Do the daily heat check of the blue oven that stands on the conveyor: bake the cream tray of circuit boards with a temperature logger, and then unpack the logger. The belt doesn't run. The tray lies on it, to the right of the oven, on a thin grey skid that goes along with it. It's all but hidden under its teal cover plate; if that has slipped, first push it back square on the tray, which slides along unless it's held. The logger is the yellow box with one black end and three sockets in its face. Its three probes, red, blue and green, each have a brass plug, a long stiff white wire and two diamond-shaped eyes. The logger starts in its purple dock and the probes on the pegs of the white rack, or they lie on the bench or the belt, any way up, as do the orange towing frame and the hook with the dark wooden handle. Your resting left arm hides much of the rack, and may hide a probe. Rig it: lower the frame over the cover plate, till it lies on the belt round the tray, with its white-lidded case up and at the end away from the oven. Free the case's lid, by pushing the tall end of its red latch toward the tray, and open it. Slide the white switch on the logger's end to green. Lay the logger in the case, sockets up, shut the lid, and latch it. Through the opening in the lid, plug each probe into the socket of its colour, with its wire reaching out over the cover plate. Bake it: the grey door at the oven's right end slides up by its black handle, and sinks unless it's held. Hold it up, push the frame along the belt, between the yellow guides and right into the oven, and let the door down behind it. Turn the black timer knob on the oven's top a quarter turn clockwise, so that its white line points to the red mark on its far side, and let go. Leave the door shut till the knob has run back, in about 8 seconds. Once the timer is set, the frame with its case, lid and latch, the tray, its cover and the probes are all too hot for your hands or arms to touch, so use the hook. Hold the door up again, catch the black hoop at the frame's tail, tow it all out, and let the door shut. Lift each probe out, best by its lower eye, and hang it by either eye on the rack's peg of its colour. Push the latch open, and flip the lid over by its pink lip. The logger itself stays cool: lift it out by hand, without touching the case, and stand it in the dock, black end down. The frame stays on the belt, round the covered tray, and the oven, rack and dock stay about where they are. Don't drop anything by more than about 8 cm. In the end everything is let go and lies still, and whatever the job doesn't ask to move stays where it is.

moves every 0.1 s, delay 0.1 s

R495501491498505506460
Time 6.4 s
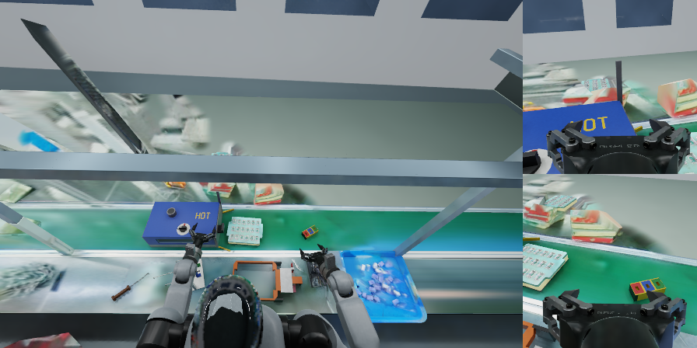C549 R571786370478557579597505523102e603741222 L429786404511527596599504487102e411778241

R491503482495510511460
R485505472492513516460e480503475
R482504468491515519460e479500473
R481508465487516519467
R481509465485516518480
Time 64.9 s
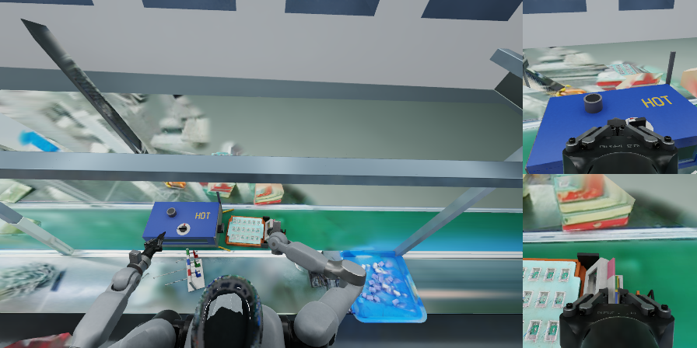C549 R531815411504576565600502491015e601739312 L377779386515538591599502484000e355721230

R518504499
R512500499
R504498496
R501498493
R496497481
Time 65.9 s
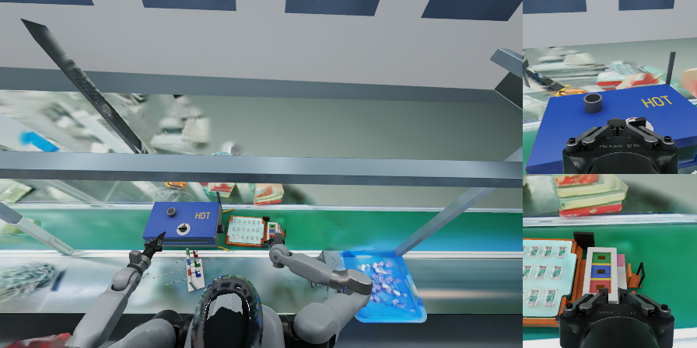C549 R528817394505576565600502490015e604742304 L377779386515538591599502484000e355721230

R485507486
R489508491
R496515495
R499520498
R501518500
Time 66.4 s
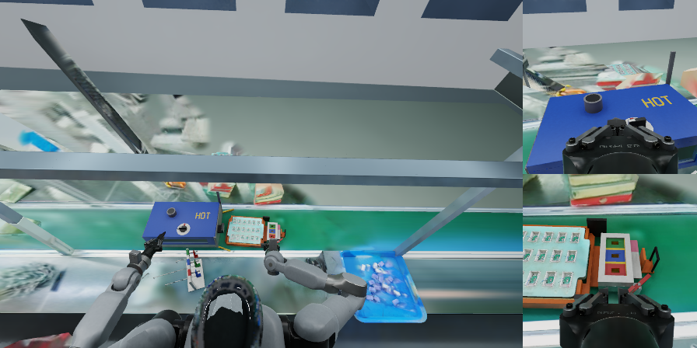C549 R524822390504575565600502491015e601747303 L377779386515538591599502484000e355721230

R501513500
R502507500
R504504499
R511501499
R516500499
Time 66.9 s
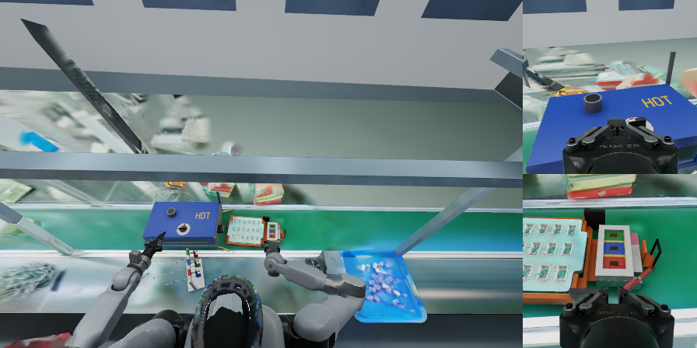C549 R526827390504576565600502491015e601748302 L377779386515538591599502484000e355721230

R516499499
R515499499
R512499499e507498490
R510499500e506499491
R508499499
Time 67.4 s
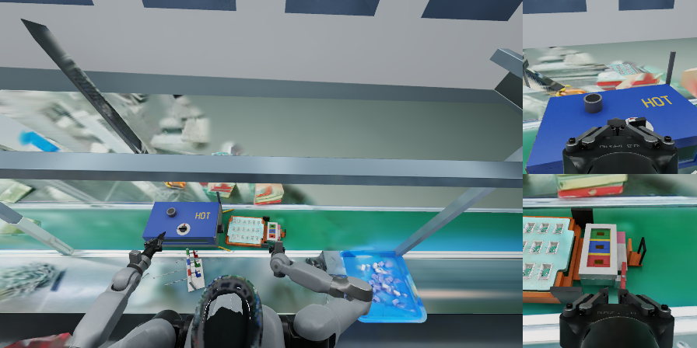C549 R532827389504576565600502491014e606745298 L377779386515538591599502484000e355721230

R507497499
R500489496
R494482493
R490482493
R490485496
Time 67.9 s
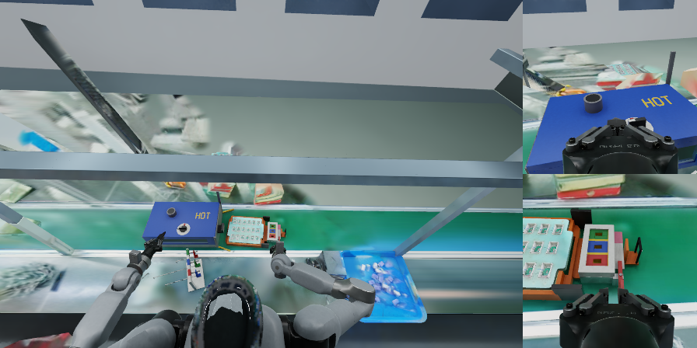C549 R532822386505576565600502490014e607744297 L377779386515538591599502484000e355721230

R494491498
R496495500
R499497501
R499498501
R499498501
R499498501
R499498501
R499498501
R499498501
hold
